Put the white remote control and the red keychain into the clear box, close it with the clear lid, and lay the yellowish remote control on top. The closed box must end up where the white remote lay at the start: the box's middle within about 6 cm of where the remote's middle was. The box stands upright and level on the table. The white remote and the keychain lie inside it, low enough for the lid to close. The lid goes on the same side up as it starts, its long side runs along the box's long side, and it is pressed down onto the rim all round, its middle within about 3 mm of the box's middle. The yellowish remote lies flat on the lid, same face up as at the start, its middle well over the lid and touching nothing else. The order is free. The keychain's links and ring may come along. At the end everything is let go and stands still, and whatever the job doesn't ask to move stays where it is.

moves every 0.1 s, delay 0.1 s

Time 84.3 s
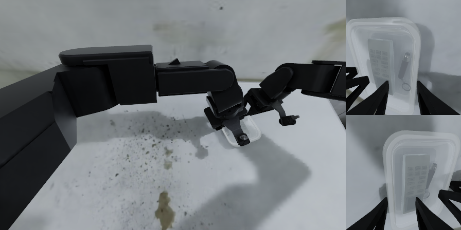C560 R563619317469595489411467468041e626531279 L544618309532594511411534469041e458554309

R498499498
R498499499
R499499499500500500489 L500499500500500500489
R499499499500500500489 L500499500500500500489
R498498499500499501493 L501498501500500499493
R495497497 L502498501
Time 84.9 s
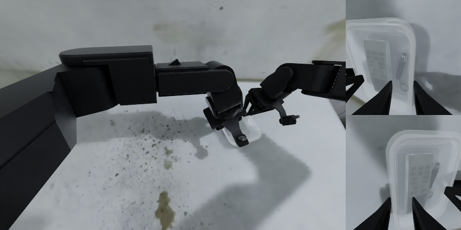C560 R564619317470595489410469469031e626531279 L543619309531595511410533470031e458554309

R495497497 L502498501
R495497497 L501498501
R495497497 L502498501
R495497497 L502498501
R495496497 L501497501
R495495497 L501496501
R495493497 L502493501
R494491497 L502491501
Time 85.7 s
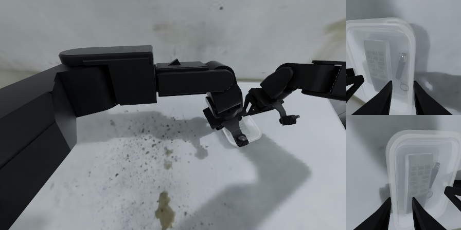C560 R564619317470595489410469469031e626531279 L543619309531594511410533470031e458554309

R494490498500500502500 L501491504
R494489499500501502500 L501491505500502499500
R494490499 L500492505
R494490500500501502500 L499491508502501499500
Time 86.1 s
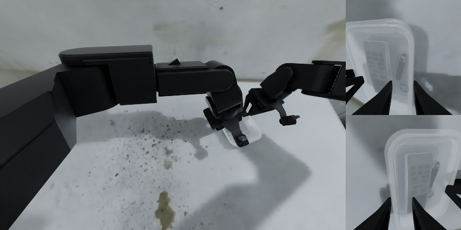C560 R564619317471595489410469471031e626531279 L543619308531595509410533471031e458554309

R493491500 L500492507
R493491500 L499493507
R493491499 L499494506
R493491499 L499494506
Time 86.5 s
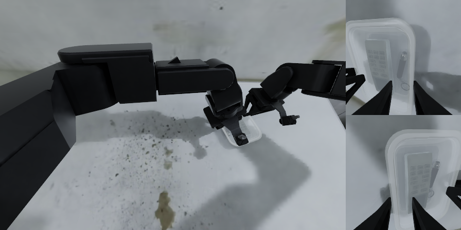C560 R564619317471595489409469472031e626531279 L543618309532594509410533471031e458553309

R493491499 L499494506
R494491499 L500493506
R495493499 L501494504
R495495499 L502495502
R496496498 L502496501
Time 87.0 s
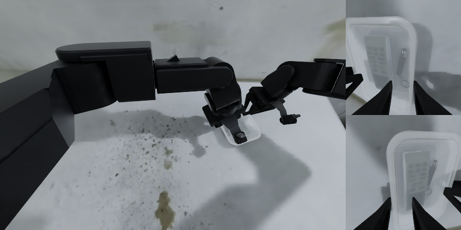C560 R564618317470595489409468472031e626531279 L542618310531595510410533471031e457552309

R495496498 L502496501
R495496498 L502496501
R495497498 L502496501
R495496498 L502496501
R495496498 L502496501
R495496498 L502496501
R496497498 L502496501
R496497498 L502496501
R495497498 L502497501
R495498498 L502497501
R495500498499498501500 L502499501499500499500
R496502498 L502501501
R496504499499498500500 L502502501
R497506499498499499500 L503503501499499498500
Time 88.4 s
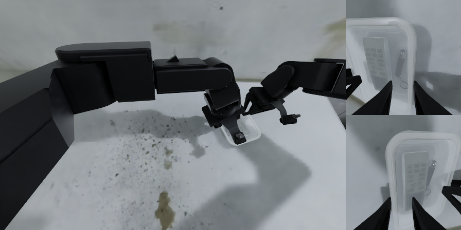C560 R563618317469595489410468472031e626531279 L542618310531595509410533472031e457552309

R496506500 L503503501
R494505501 L502502501
R494504499 L502501501
R495504499 L502500500
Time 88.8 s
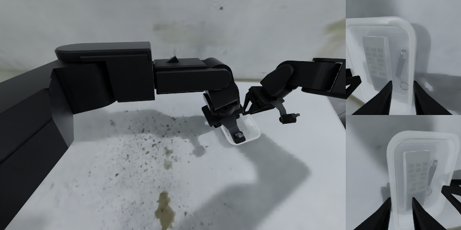C560 R564618318470595489409468472031e626531279 L542619310532594508410533472031e457552309

R495504498 L502500500
R495504499 L502500500
R495504499 L502500500
R495504499 L502500500
R495504499 L502500500
R495504499 L502500500
R495504499 L502500500
R495504499 L502499500
R495504498 L502499500
R495504499 L502500499
R495504498 L502500499
R495504499 L502499500
R495505498 L503499500
R495506498 L502500499
R495507498 L502500499
R495507498 L502499499
R495508498 L503499499
R496507498 L503499499
R496507497 L503499499
R496507497498499500517 L503499499499500499513
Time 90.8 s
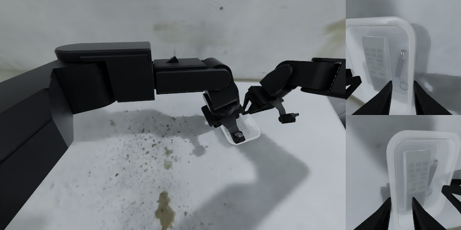C560 R563619318470595489410468472031e626531279 L542619310532594509410533471031e457552309

R496507497498499500517 L503499499499500499513
R498507497499499500510 L501500499499500500508
R505506499
R506504500
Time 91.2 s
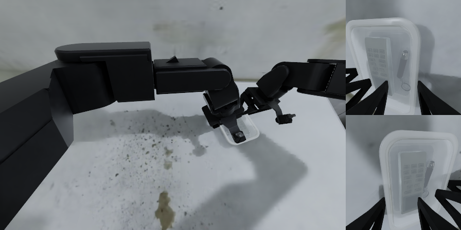C560 R561619318469594488411466470047e625532280 L543619310533594508411534471043e457552309

R505504499
R504503499
R503501501
R503498503
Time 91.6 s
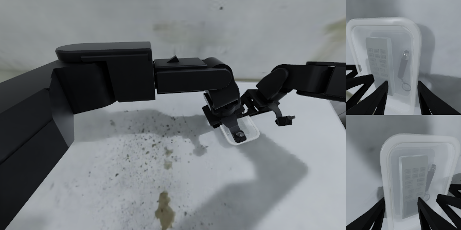C560 R561621316469594486411466470048e625532280 L543619310533594508411534471043e457552309

R503498503
R503498503
R502498503
R501498503
R501498503
R501498502
R501498502
hold
R502500501 L499501499
R503501501 L498502499
R505503501 L496505499
R506504502 L494508499
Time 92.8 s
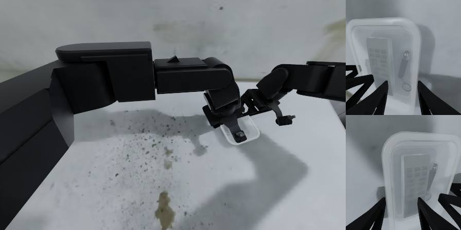C560 R562621317469594487411466470048e625532280 L543619310534594508411534471043e458552309

R505504501 L494509499
R504505499 L493510498
R502504496 L493509499
R501504495 L493507500
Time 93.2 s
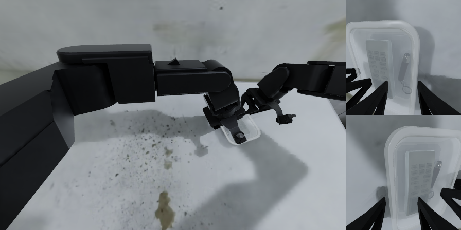C560 R563621319469594488411467470048e625532280 L544620310535593508411535471043e458553309

R501504495 L493506501
R501504495 L493505501
R501504495 L493505501
R501504495 L494504501
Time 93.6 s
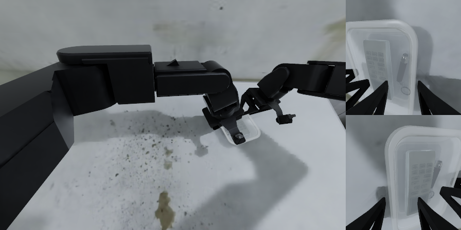C560 R563621319469594488411467470048e625533280 L543621310534594508411535471043e457553309

R501498496 L497498500
R501492498 L499492500
R500482498 L500482500
R500473499 L500474500
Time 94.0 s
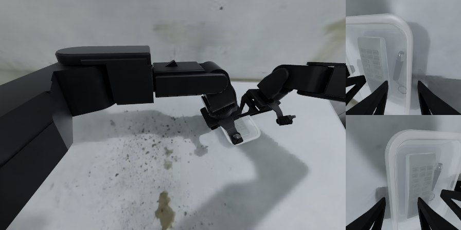C560 R564622318470594487410467470048e625532280 L541621310532594508410533471043e457553309

R497471502 L503473500
R494475503 L503476502
R495484501 L502485500
R496488501 L502491500
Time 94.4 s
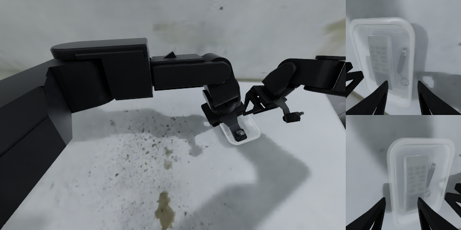C560 R564617317471595486410468471048e626530279 L541616310532594508411533470043e456551310

R496489502 L502492500
R496489502 L502492500
R495489502 L502492500
R495489502 L502492500
R497492502 L501494500
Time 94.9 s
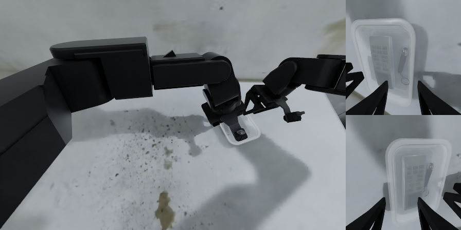C560 R564615317470594486410467470048e627529278 L542615310533594508411534470043e456551310

R499495501 L501496499
R500498500
R499498500
hold
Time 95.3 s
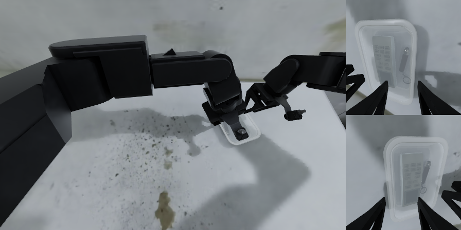C560 R564614317470594487410467470048e627528278 L542614310533594508411534471043e455551310

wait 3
R508498498 L491500502499497500522
R515496496 L483500504499494500522
R534492491 L462501511497487499513
R547489486 L447501512494482498500
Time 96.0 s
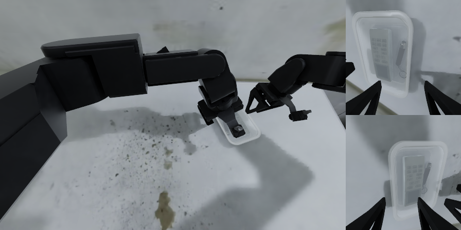C560 R567612316468594486411466470048e630527274 L537612312533594510413534465064e449551309

R560487484 L435504514493479498500
R562487482 L434505513492479498500
R560490483500502497500 L436503513492479498500
R560491486500503497500 L435503514493479499500
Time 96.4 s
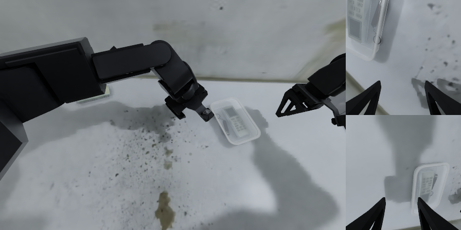C560 R587606308467593486412465469048e638521259 L512612319533594510428531438065e425552304

R546495492500502497500 L434503514493478499500
R535498497500503497500 L434504513492478498500e451500469
R517501499 L433504514493478499500e455499468
R510503501 L433505515492477499500
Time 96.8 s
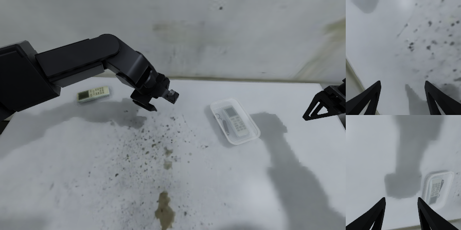C560 R601602304468594487411465470048e642518249 L486611325532594510451526417065e404550293

R508503501 L431506518492477500500
R507503501 L429506520492475500500
R507503501 L428507519492475500500
R507503501 L427507518492476500500
